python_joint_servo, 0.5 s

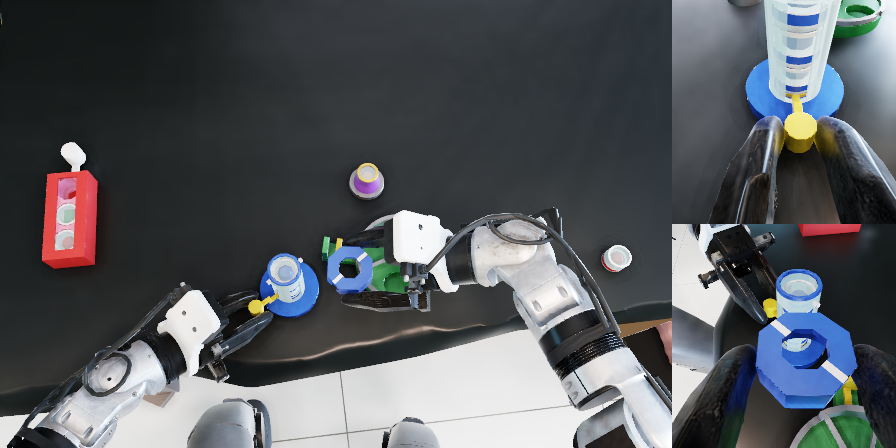R joints -41 -40 46 21 30 -1 62, 272 -10 96, -6 89 -44, 100 5 -3, 47. L joints 3 41 -32 9 -25 -13 -23, 236 100 20, 60 -68 -42, -75 -67 1, 15. Camera 91 -8 723, 35 3 -94, 9 -100 0
right.servo_j([-0.718, -0.696, 0.800, 0.364, 0.522, -0.010, 1.086])
right.gripper.move(0.047)
left.servo_j([0.056, 0.716, -0.557, 0.148, -0.429, -0.225, -0.400])
left.gripper.move(0.015)

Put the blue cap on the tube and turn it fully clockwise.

right.servo_j([-0.703, -0.671, 0.797, 0.336, 0.534, -0.001, 1.040])
right.gripper.move(0.002)
left.gripper.move(0.000)
